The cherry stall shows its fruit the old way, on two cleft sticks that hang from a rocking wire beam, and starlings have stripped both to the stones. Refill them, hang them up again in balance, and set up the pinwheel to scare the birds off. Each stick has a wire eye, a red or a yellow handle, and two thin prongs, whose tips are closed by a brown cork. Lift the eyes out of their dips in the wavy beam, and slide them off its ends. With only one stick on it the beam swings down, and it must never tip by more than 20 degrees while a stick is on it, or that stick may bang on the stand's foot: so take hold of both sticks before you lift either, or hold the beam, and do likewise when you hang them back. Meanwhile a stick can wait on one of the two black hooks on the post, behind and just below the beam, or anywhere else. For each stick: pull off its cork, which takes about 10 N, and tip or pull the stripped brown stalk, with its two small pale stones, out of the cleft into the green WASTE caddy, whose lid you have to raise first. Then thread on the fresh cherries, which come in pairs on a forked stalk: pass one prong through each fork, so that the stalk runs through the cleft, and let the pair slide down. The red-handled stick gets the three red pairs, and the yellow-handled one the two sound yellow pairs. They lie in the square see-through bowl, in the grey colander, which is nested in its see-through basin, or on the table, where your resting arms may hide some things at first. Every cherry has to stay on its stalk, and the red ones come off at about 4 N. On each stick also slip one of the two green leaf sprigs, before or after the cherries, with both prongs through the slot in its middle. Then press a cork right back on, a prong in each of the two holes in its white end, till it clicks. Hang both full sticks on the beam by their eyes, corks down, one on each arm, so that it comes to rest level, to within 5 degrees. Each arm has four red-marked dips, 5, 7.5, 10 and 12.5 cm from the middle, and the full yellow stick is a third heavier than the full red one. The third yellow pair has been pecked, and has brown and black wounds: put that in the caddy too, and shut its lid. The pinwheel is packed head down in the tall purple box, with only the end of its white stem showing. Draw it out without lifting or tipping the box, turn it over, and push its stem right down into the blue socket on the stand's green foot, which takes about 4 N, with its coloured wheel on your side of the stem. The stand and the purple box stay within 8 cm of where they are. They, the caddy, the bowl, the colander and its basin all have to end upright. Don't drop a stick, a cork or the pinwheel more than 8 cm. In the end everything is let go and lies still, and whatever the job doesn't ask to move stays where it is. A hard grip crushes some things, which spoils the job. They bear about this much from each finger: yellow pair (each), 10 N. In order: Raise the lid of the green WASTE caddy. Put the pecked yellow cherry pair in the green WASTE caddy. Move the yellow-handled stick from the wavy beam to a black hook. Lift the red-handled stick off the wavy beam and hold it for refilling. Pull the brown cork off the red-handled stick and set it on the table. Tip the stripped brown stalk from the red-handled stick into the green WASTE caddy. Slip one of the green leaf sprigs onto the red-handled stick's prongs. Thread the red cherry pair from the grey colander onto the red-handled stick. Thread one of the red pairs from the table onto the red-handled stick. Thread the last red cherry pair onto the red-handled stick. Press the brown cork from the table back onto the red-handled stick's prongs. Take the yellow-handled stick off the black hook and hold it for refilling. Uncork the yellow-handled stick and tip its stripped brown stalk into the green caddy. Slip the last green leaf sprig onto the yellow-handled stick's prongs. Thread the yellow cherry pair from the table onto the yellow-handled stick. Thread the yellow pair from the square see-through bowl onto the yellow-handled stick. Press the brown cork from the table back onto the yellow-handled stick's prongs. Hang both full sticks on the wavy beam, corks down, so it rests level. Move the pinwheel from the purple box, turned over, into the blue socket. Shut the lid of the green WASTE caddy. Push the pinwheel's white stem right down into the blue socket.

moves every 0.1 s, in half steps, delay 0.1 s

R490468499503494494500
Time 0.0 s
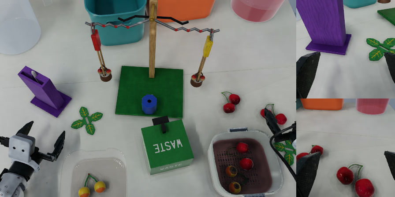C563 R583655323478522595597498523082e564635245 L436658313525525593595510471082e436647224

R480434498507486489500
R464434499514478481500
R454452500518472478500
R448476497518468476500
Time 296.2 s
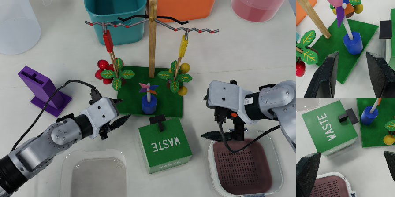C563 R531634305438577514515494599081e569598255 L489646321569545557552525418035e425619260

L519500512485484489495
L519498512487484489495
L525498510485484487500
L515498507493490491500
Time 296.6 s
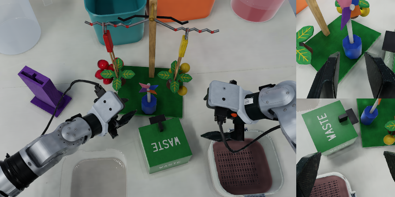C563 R531634305438577514515494599081e569598255 L492647323566546560562513422031e428622262

L516498505493490493500
L515496507493490491500
L522500506489490491500
L519498508489488491500
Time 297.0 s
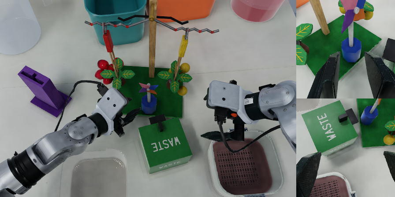C563 R531634305438577514515494599081e569598255 L493647324564546562568505427031e430623263

L518498504493492493500
L512494503496496496500
L508492501
L508494499
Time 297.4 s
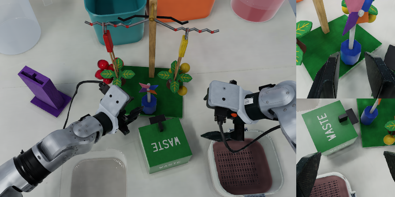C563 R531634305438577514515494599081e569598255 L494648325562547563571500430031e432624264

L508492499
L510492499
L508494499
L504496498
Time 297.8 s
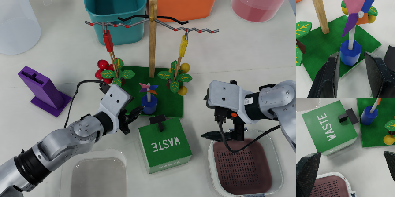C563 R531634305438577514515494599081e569598255 L495647325562547563571500430031e432624265

hold
hold
hold
hold
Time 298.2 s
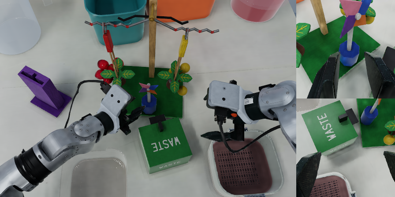C563 R531634305438577514515494599081e569598255 L495647325562547563571500429031e434624265

L513510515
L525520530
L520520528
L512522523
L512520521
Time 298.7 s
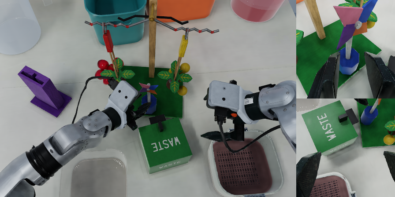C563 R531634305438577514515494599081e569598255 L499649329562547563571500430031e438625267

L514516517
L511516517
L511514515
L515514515
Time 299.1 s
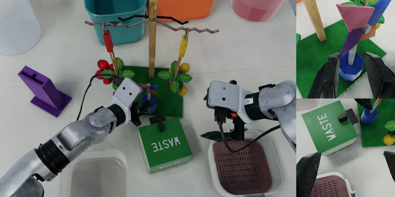C563 R531634305438577514515494599081e569598255 L502651332563546563571500429031e441626269

L507510511
L502508504502500502469
L500506500502500502469
L502504498500502500483
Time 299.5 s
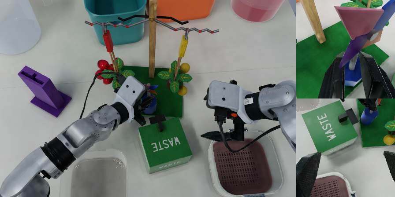C563 R531634305438577514515494599081e569598255 L503652333562546563571500430008e443626270

L502504498500502500493
L500504498500500500493
L500504500500500502493
L500510498
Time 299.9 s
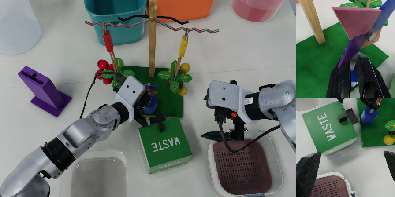C563 R531634305438577514515494599081e569598255 L503652333563546563571500429008e443626270

L500516498
L498516498
L498522498
L498526496
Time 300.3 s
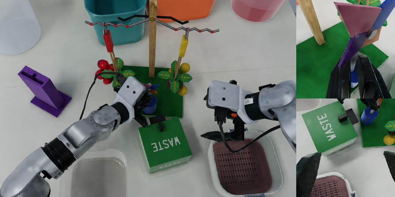C563 R531634305438577514515494599081e569598255 L503652334564545563570501429007e443626270

L496528496
L495526493
L495526493494498503493
L497526494494498503493
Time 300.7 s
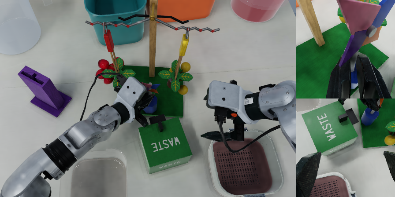C563 R531634305438577514515494599081e569598255 L504652334564543564570501429007e443627269

L495526493494498503493
L495526493493500505493
L495526491493500505493
L495526491493500505493
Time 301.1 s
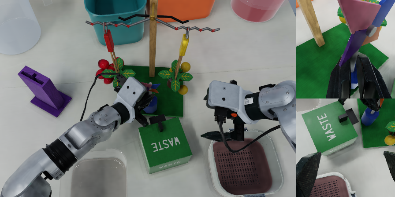C563 R531634305438577514515494599081e569598255 L504652334564542564570501429007e443627269

L495526491491498505493
L495526493491498505493
L495526493491498505493
L495526493493498505493
L495524491493498505493
L495524491493498505493
L495526491491498505493
L495526493491500505493
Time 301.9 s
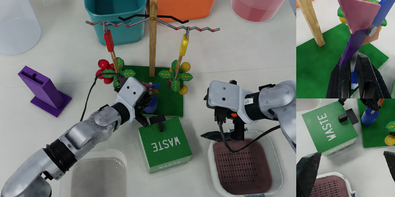C563 R531634305438577514515494599081e569598255 L504652334564542564570502429007e444627269

L495526491491500505493
L491526489491500505493
L489526485491500505493
L489526487491498505493
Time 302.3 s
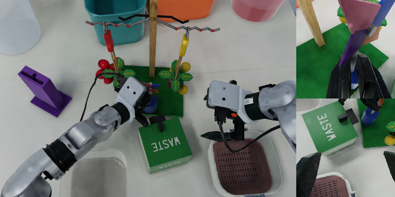C563 R531634305438577514515494599081e569598255 L504652334564542564570502429007e443627269

L489524489492498503493
L491524491491500505493
L489524491491500505493
L489526491491500505493
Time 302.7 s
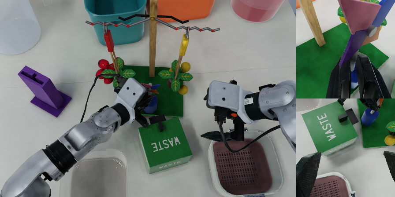C563 R531634305438577514515494599081e569598255 L503652334563542565571502429007e443627269

L491524491491500505493
L491524493493498505493
L491524493494500503493
L491522493494500503493
L491522493492500503493
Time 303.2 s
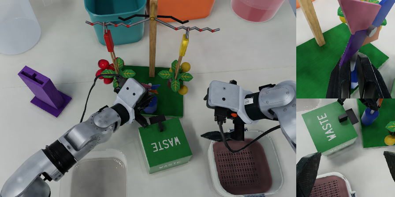C563 R531634305438577514515494599081e569598255 L503652334564542565570502429008e443627269

L493522493491498505493
L493522493493498505493
L491522493493498505493
L491522493493500505493
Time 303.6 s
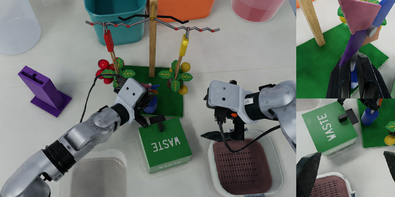C563 R531634305438577514515494599081e569598255 L503652334564542565571502429008e443627269

L493522493494500503493
L493522493494500503493
L493522493494500503493
L494512497492498503493
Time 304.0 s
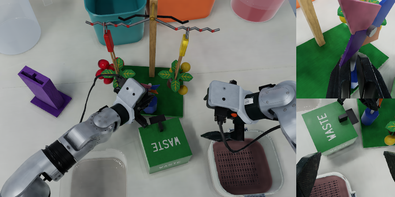C563 R531634305438577514515494599081e569598255 L503652334564542565570502429008e443627269

L498502502492498503493
L498504502493498505519
L498504502496498504519
L500498502500498500514
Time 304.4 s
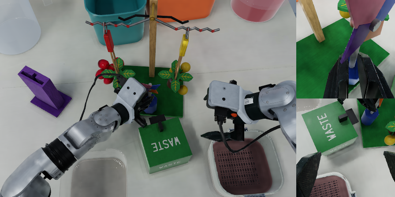C563 R531634305438577514515494599081e569598255 L502656333561549562571501429023e443626269

L508484505505500494500
L508484505505500494500
L508482505505500494500
L506484505505500494500
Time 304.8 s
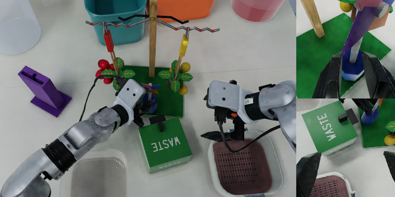C563 R531634305438577514515494599081e569598255 L502655333562548562571501429025e442627269

L485474485
L467462465
L456462452
L476472460
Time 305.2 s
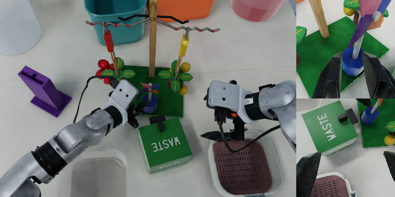C563 R531634305438577514515494599081e569598255 L497650329561546564572501430025e436625266

L470454455498502500525
L455434446498502500525
L462448456500500500514
L490474473
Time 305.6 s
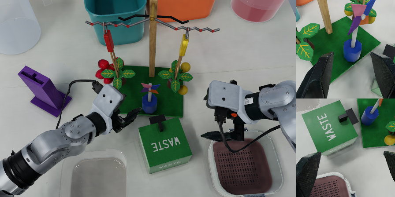C563 R531634305438577514515494599081e569598255 L490641321561546564571502430049e429622262

L505494492
hold
L494502501
L496502502
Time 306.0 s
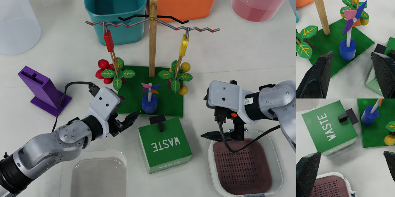C563 R531634305438577514515494599081e569598255 L491640320563546563570501429049e427621261

L496502502
L496502502
L496502502
hold
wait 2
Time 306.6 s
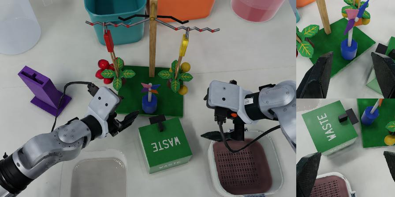C563 R531634305438577514515494599081e569598255 L490640320562546563571501430049e427621261

hold
hold
hold
hold
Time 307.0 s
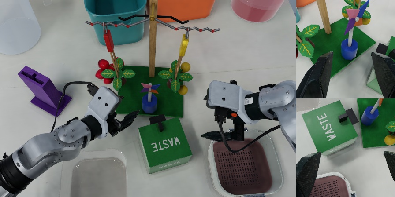C563 R531634305438577514515494599081e569598255 L490641320562546563571501430049e427621261

hold
hold
hold
hold
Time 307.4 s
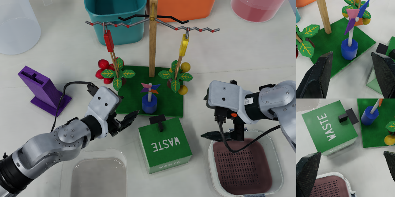C563 R531634305438577514515494599081e569598255 L490641320562546563571501430049e427621261

hold
hold
hold
hold
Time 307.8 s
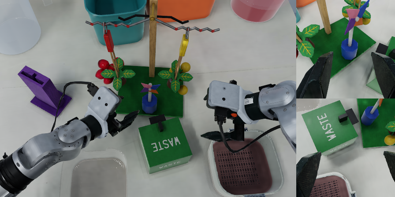C563 R531634305438577514515494599081e569598255 L490641320562546563571501430049e427621261

done
